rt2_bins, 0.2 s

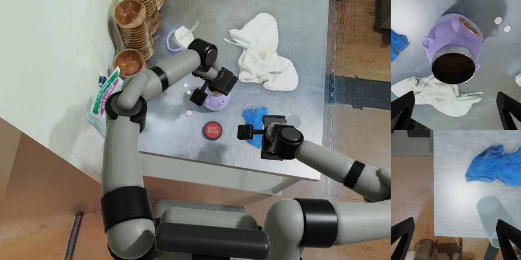R 317 -183 192, 4 -1 -100, 100 0 4, 89. L 512 1 193, 23 -10 -97, 48 88 2, 89. Camera -1 30 1224, 31 2 -95, 9 -100 1

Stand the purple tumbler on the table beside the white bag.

0 128 128 128 128 128 128 3 128 128 127 128 129 128 2
